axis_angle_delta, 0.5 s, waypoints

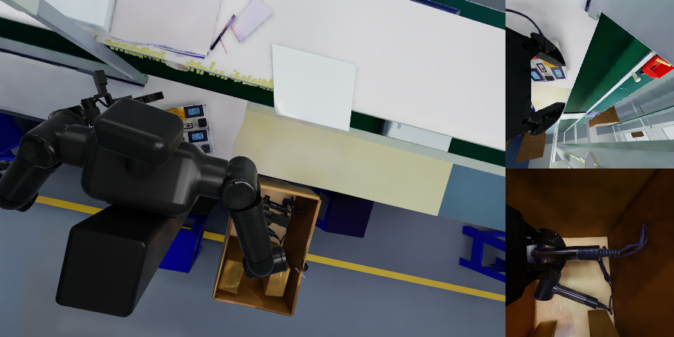R -161 -423 -27, 11 -20 -97, -99 4 -12, 34. L 196 131 233, 50 -65 -57, 13 -59 79, 90. Camera 103 -179 1401, -8 -10 -99, 24 -97 8

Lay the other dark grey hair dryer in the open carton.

right position: -2.9 -2.0 -4.4; rotation: 0.32 0.02 -0.95 26.2; gripper: 0.0
left position: 0.0 0.0 0.0; rotation: 0.75 -0.13 0.65 0.1; gripper: 9.0
